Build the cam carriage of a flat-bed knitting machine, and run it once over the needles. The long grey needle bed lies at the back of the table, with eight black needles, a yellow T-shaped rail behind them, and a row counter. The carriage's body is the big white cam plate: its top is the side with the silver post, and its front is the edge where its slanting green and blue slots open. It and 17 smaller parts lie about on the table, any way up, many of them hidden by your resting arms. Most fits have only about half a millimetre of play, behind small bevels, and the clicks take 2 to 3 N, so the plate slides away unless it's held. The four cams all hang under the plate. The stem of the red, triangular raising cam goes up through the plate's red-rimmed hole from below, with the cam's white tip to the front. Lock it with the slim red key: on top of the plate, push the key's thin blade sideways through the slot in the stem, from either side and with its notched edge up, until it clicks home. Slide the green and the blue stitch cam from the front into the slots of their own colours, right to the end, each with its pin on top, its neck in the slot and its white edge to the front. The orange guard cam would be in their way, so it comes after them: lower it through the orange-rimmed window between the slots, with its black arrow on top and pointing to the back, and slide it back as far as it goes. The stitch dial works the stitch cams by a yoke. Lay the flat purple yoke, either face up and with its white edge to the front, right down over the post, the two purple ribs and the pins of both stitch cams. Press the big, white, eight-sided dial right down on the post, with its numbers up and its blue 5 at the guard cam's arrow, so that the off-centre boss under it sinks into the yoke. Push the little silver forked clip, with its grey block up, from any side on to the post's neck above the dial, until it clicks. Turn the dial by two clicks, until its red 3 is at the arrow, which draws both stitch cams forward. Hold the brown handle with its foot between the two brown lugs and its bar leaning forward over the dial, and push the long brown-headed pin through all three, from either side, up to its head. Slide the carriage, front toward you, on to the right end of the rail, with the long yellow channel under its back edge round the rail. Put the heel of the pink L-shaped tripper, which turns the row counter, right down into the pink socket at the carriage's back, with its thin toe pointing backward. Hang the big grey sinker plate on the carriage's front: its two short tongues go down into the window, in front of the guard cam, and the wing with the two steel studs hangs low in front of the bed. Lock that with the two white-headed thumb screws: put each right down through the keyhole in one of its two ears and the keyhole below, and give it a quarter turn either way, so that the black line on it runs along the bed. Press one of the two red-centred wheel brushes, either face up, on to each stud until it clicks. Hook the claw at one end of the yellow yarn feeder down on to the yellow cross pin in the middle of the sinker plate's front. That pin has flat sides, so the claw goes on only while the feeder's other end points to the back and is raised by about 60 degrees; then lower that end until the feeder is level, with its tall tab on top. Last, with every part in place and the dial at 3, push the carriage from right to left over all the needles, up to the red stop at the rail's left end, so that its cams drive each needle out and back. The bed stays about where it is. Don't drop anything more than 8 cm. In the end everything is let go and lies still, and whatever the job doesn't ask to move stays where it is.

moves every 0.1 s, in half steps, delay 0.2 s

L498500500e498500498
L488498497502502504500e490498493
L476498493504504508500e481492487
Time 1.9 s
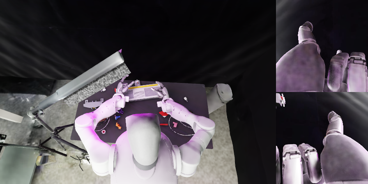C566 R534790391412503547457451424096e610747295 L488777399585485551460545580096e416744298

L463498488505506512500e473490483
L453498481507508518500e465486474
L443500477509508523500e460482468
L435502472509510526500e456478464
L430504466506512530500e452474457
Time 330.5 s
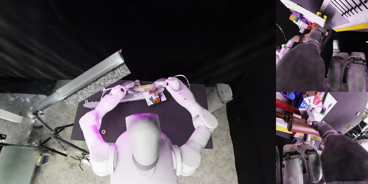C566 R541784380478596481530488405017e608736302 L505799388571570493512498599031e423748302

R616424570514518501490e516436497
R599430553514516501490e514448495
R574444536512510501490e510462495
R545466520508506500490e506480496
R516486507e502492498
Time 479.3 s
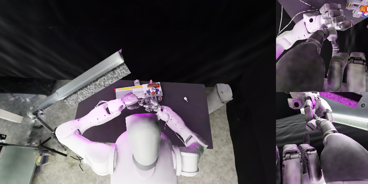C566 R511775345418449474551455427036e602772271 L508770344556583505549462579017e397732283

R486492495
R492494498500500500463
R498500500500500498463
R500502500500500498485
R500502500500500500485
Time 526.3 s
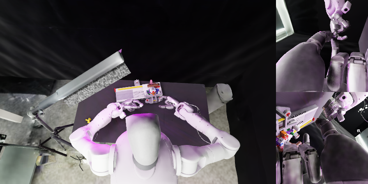C566 R546788351423563497492486401036e631736268 L506781344589474464545558568005e408756278

hold
R480496499496498508500e496510508
R430484494489490525500e481534527
R378466487482480543500e462560544
R361448482479474553500e447572551
R377442481481476553500e446564543
R419456486488484535500e460542528
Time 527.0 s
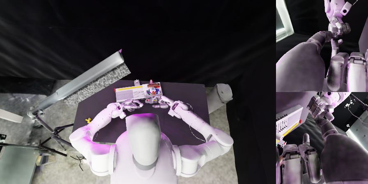C566 R528783350411543483507476403036e626743273 L506781344589474464545558568005e408756278

R468482494495494514500e483518509
R494496500
hold
hold
hold
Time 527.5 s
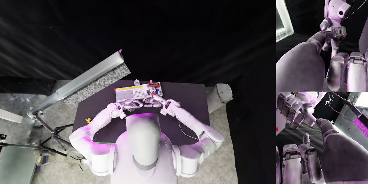C566 R515776347407523472521472406036e619751279 L506781344589474464545558568005e408756278

R496500496500500500500
R492500494502502498500
R492502496504502496500
R492502496
R492502496502500498500
R494502496504502498500
R494502496
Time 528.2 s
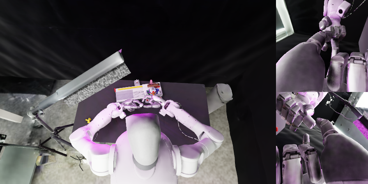C566 R513776346407524474520474406036e619751278 L506781344589474464545558568005e408756278

R494502496502500496500
R494502498
R494500500
R494502498
R494502498
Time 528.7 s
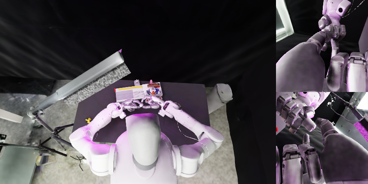C566 R511776345407527475519476405036e619751278 L506781344589474464545558568005e408756278

R494504500
R494504500
R494502498
R496502498502500500463
R498502500502500500463
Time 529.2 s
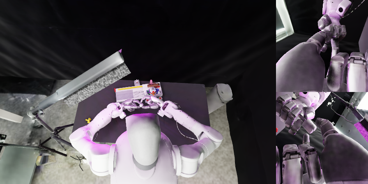C566 R510776345407527475519476405036e618752279 L506781344589474464545558568005e408756278

R500502500500502500485
R500502500500502500485
R500500500500500500485
R500500500
hold
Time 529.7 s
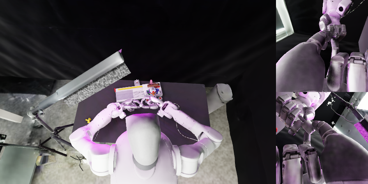C566 R509776345407526475518476405018e618752279 L506781344590474464544558568005e408756278

hold
hold
L500500500500500500523
L500500500500500500523
L500500500500500500515
L502496500
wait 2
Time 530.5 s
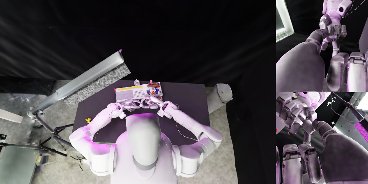C566 R509776345407527475518476405018e618752279 L506781344589474464545558568023e408756278

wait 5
L490504503e498498500
L471508512e496494500
L467508514e496494500
L484504507e498496500
L496500500
hold
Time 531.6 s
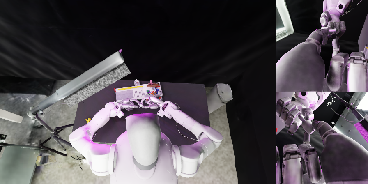C566 R509776345407527475519476405018e619752279 L502783346590474464544558568023e408756278

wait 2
R520492505e510490495
R567466512e535464478
R617434516498502500490e556434459
R634414509e561418445
R618412498502500498490e551422445
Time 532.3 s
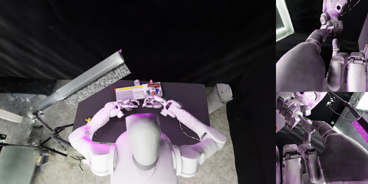C566 R519771346407526475519476405018e623748276 L501782346590474464544558568023e408755278

R576438496e530448462
R530474498e511478485
R506494498
hold
hold
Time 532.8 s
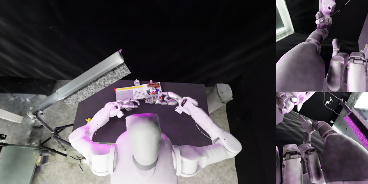C566 R539757346407527475519476405018e632734267 L501782346590474464544558568023e408755278

hold
R501514512502506496490e498506504
R504552544503516482490e491518514
R510598579504530466490e481534527
R518624605506544454490e472546535
R530630616509552450490e464552540
R540618616510556454490e456554540
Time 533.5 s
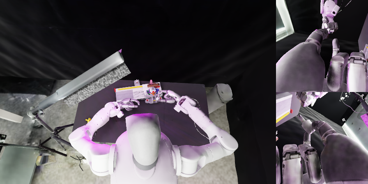C566 R542772359411545492497477403018e629739271 L501782346590474464544558568023e408755278

R543598602512554461490e454552538
R536574580512548469490e456546532
R525548555509538480490e463536522
R512526531507524490490e477522513
R503510510502508496490e492508506
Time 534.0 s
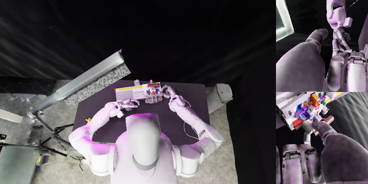C566 R552798385440572535447497416018e619751280 L501782346590474464544558568023e408755278

hold
hold
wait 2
R498500498500498502490
R498504496500496502490
R498506496500496502490
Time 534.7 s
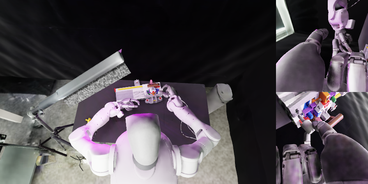C566 R553800388445573540441500419018e616754281 L501782346590474464544558568023e408755278

hold
hold
hold
hold
R500504500
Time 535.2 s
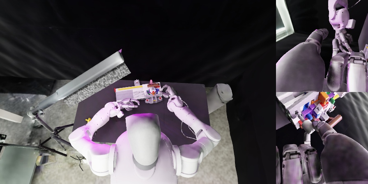C566 R552801387443572539443500418018e616754281 L501782346590474464544558568023e408755278

R500508500
R500506500498498500490
R500506500
R500506500
R498504500
R498506500
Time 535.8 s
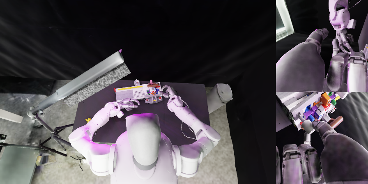C566 R553802387443573538443499418018e616754281 L501782346590474464544558568023e408755278

R500508500
R500506498
R500508498
R500510498
R500510500
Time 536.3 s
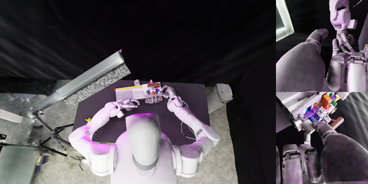C566 R553803387443572538444499417018e615755281 L501782346590474464544558568023e408755278

R500510500
R500508498
R500508498e502494506
R500506500e502492506
hold
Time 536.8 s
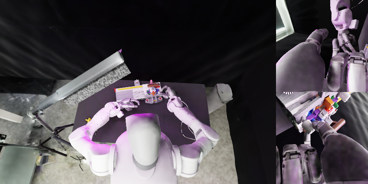C566 R553805387443573538444499417018e615755281 L501782346590474464544558568023e408755278

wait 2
R500504498
R500506500
R500506500
R500506500
R500508500
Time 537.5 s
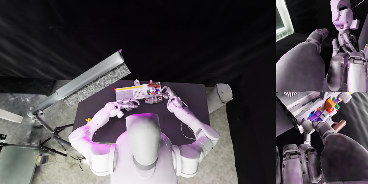C566 R553806387443573538444499417018e615754282 L501782346590474464544558568023e408755278

R500506500
R500504500
hold
hold
hold
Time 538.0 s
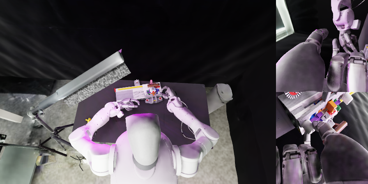C566 R553808387443573538444499417018e615755282 L501782346590474464544558568023e408755278

hold
R500502500500488500490
R500502500500474500490
R502502498498470500490
R502502498498470500490
R502504500498470500490
R502504500498470500490
R502504500500472500490
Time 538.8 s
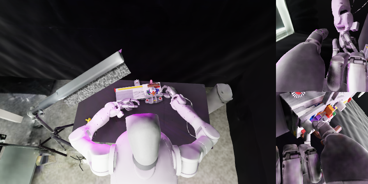C566 R553808387435572523465499406018e615753284 L501782346590474464544558568023e408755278

R502504500500472500490
R502504498498472498490
R502504498498472498490
R502504500498474498490
R500504500498474498490
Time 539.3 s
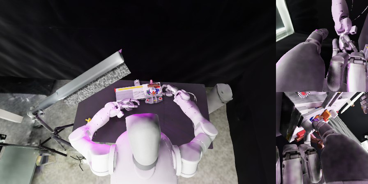C566 R553808387431572505492499400018e611751290 L501782346590474464544558568023e408755278

R500504498498476498490
R502506498498476498490
R502506498500474500490
R500504498500476498490
R502506498498486498517
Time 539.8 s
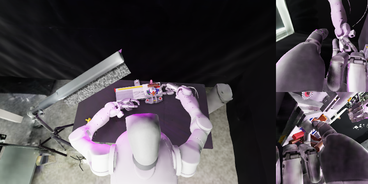C566 R553808387431572488516499401018e604749298 L501782346590474464544558568023e408755278

R502506498498494500517
R502506498498496500513
hold
hold
hold
